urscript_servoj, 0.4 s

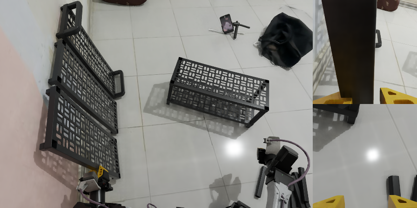R joints -35 58 46 -30 -4 -26, 265 -384 207, 66 -36 -66, -22 -93 28, 34. L joints 82 46 32 -11 74 10, 186 395 271, 99 11 -12, 14 -96 24, 18. Camera -13 204 1100, 52 -6 -85, -4 -100 5
servoj([-0.6075, 1.0081, 0.8105, -0.5273, -0.0777, -0.4515]) # right
rq_move(162) # right
servoj([1.4293, 0.8065, 0.5647, -0.1892, 1.2951, 0.1716]) # left
rq_move(207) # left

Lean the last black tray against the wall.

servoj([-0.6135, 1.0388, 0.7810, -0.5330, 0.0009, -0.4910]) # right
rq_move(160) # right
servoj([1.4243, 0.8019, 0.5608, -0.1814, 1.3094, 0.1763]) # left
rq_move(255) # left
